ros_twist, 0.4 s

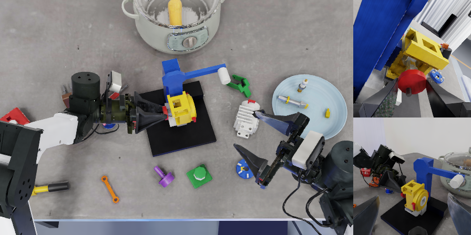R 262 -145 222, 61 78 -13, 79 -62 -3, 80. L 367 36 95, 4 -98 -18, -83 -13 54, 34. Camera 2 6 878, 41 -1 -91, -2 -100 0

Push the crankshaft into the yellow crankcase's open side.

right_twist: {linear: {x: 0.000, y: 0.000, z: 0.000}, angular: {x: 0.00, y: 0.00, z: 0.00}}
right_gripper: {position: 0.080}
left_twist: {linear: {x: -0.001, y: -0.003, z: 0.001}, angular: {x: -0.11, y: 0.30, z: 0.00}}
left_gripper: {position: 0.000}
